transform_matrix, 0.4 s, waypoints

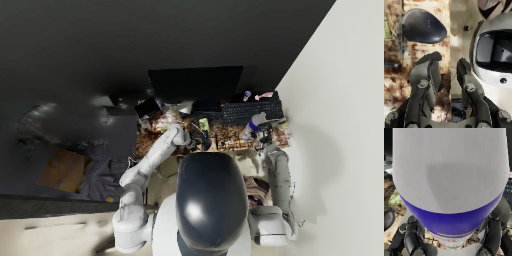R 516 -347 252, 94 27 -21, 28 -96 0, 81. L 419 -9 124, -2 -50 -87, -99 -9 7, 20. Camera 63 23 1266, 39 0 -92, -1 -100 -1
right matrix: 0.204 0.277 0.939 0.516 0.055 -0.961 0.272 -0.347 0.977 -0.004 -0.211 0.252; gripper: 0.081
left matrix: 0.110 -0.994 -0.017 0.419 -0.862 -0.087 -0.500 -0.009 0.495 0.070 -0.866 0.124; gripper: 0.020

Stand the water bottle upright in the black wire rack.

right matrix: 0.207 0.276 0.939 0.513 0.052 -0.961 0.271 -0.349 0.977 -0.008 -0.213 0.213; gripper: 0.060
left matrix: 0.110 -0.994 -0.017 0.419 -0.862 -0.087 -0.499 -0.009 0.495 0.070 -0.866 0.124; gripper: 0.021
